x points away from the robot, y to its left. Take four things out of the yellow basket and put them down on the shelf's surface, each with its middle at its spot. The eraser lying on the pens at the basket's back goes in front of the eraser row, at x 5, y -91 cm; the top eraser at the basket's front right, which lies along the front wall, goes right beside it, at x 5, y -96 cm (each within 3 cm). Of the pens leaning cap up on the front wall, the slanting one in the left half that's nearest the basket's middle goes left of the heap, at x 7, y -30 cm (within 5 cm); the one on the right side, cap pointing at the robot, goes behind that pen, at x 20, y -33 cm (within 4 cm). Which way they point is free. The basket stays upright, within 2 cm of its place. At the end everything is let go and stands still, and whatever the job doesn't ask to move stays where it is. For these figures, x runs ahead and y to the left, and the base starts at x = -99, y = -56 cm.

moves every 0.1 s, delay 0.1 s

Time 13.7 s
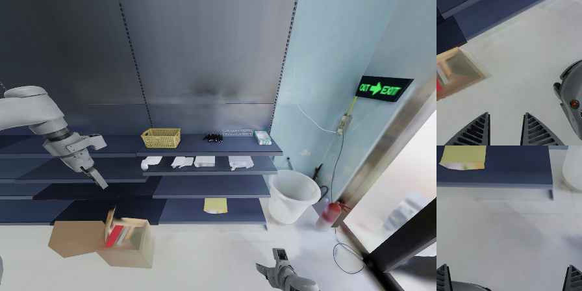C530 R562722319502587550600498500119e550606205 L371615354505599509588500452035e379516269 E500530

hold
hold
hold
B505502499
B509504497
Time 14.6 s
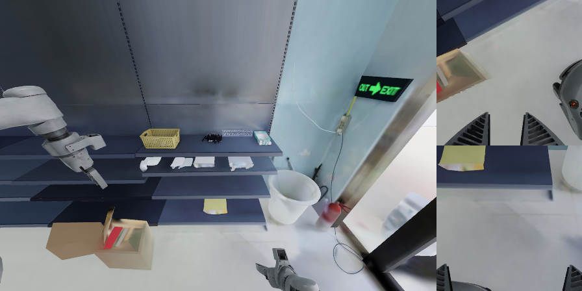C530 R560718321501587550600498500119e549603207 L369611355506599509588500452035e378512270 E500530

B519511495
B519511495
B519511496
B519511496
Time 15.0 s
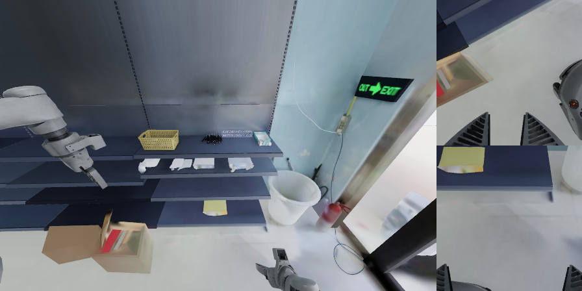C530 R565715318502587550600498500119e554599204 L374607353506599509588500452035e382509268 E500530

B520510495
B520510495
B520510495
B519511495
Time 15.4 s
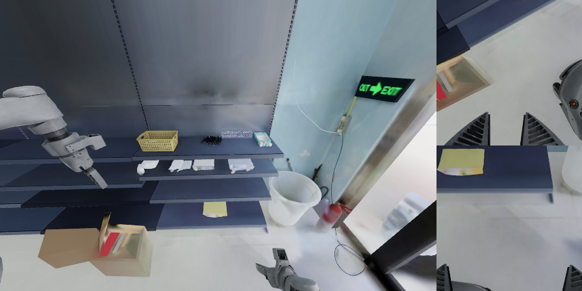C530 R562718320502587550600498500119e550602207 L371610356506599509587500452035e379512271 E500530

B519511496
B519511496
B519511495
B519510495
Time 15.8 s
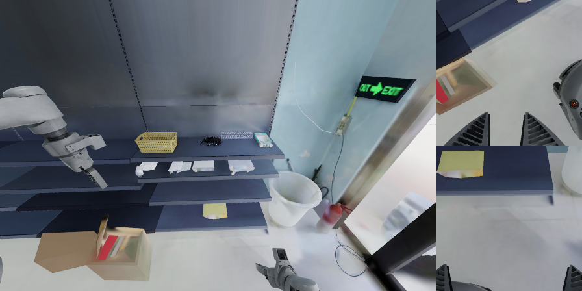C530 R563719318502587550600498500119e552603204 L372611353506599509588500452035e380512268 E500530

B519510495
B519510495
B520511495
B520511495
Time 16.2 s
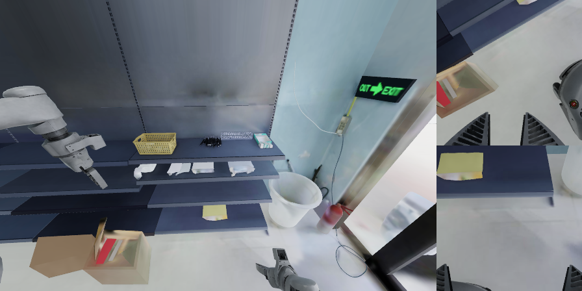C530 R564717319502587550600498500119e553601205 L373609353506599509588500452035e381511268 E500530

B520511496
B520511496
B519511495
B519511495
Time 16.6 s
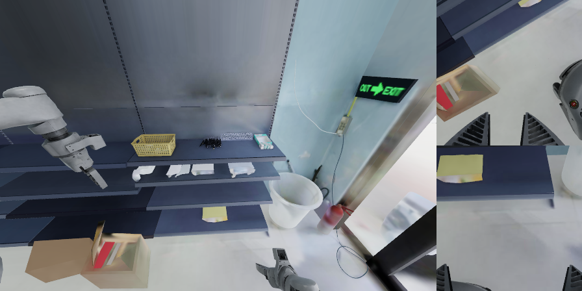C531 R566721319501587550600498500119e555605205 L375613353506599509588500452035e383515269 E500530

B519511495
B519510495
B519510495
B519510495
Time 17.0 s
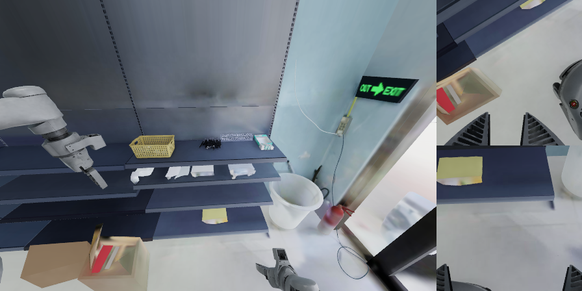C531 R560716321501587550600498500119e549601207 L368609355506599509588500452035e377510270 E500530

B519511496
B519511496
B519511496
B520511495
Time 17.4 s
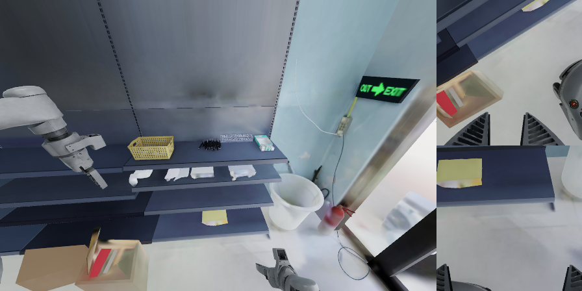C531 R561720317501587550600498500119e550604203 L369612351506599509588500452035e378514266 E500530

B520511495
B520511495
B519511495
B519510495
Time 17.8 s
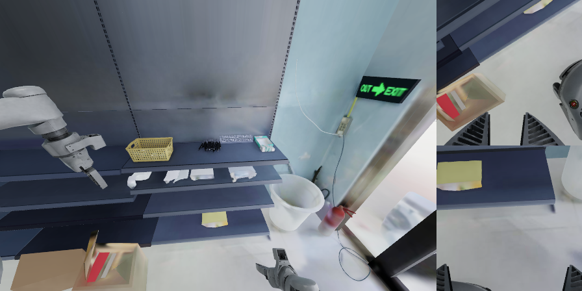C531 R564719317502587550600498499119e551603204 L373611355506599509587500451035e381513270 E500530

B519510495
B519510496
B519511496
B519511495
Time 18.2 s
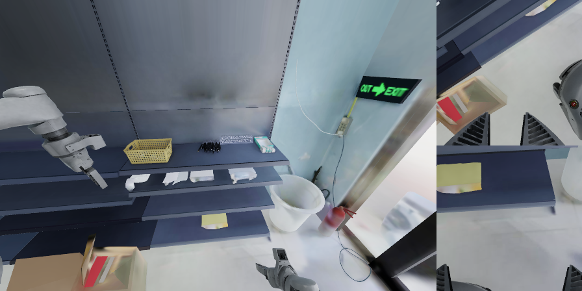C530 R564716321502587550600498500119e553600207 L373608355506599509588500452035e382510271 E500530

B519511495
B519511495
B519511495
B519511495
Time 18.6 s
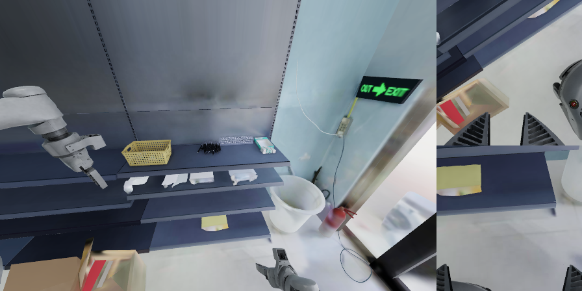C530 R567724319502587550600498500119e556608205 L375616353506599509588500452035e384518268 E500530

B519511496
B519510496
B520510496
B520510495
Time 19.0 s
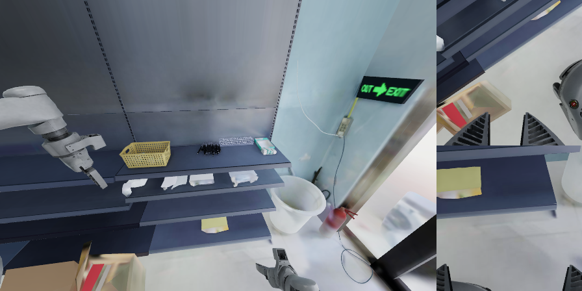C530 R566721322502587550600498500119e555606208 L375614356506599509588500452035e384515271 E500530

B520511495
B519511495
B519511495
B519511495
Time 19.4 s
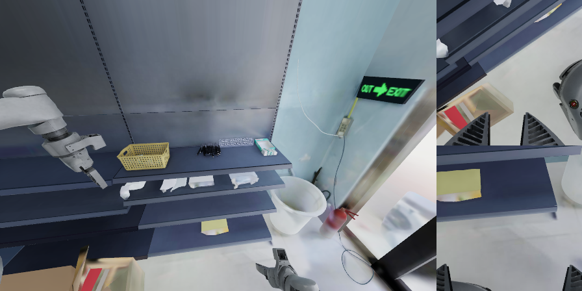C531 R559720319502587550600498500119e548605205 L368613354506599509588500452035e376514269 E500530

B519511496
B519511496
B519511496
B519510495
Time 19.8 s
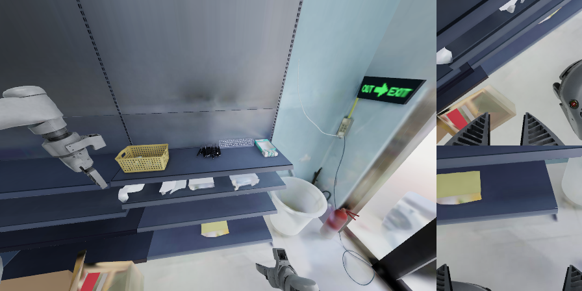C530 R567717321502587550600498500119e556601207 L376609356506599509588500452035e385511271 E500530

B519510495
B519510495
B519511495
B519511495
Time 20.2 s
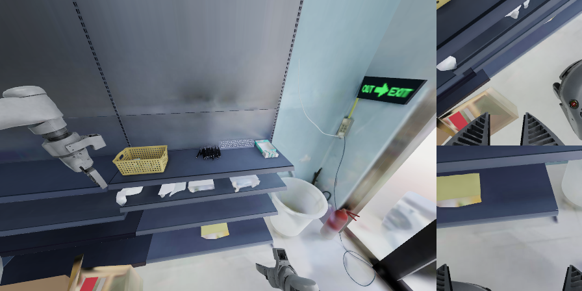C530 R565718316501587550600498500119e554602202 L374610350506599509588500452035e382512265 E500530

B519511495
B519511495
B519511496
B519511496
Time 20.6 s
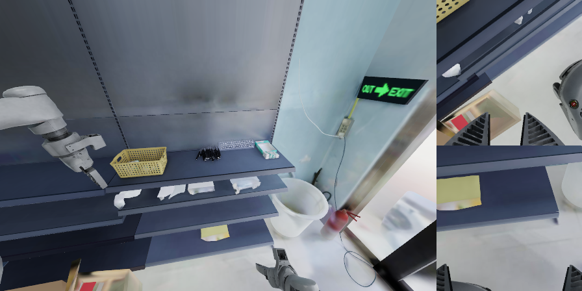C530 R566717318501587550600498501119e556601204 L374609350505599509588500453035e384511265 E500530

B519511496
B519511495
B519511495
B519510495
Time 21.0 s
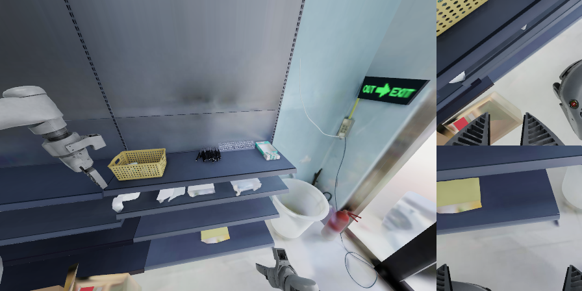C530 R564718321501587550600498500119e553602207 L373610355506599509588500452035e381512270 E500530

B519510495
B519510495
B519511495
B519511496
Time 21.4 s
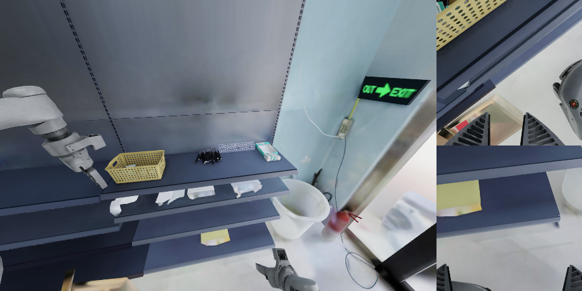C529 R564717321502587550600498500119e552601207 L373609356506599509588500452035e381511272 E500530

B520511496
B520511495
B520511495
B519511495
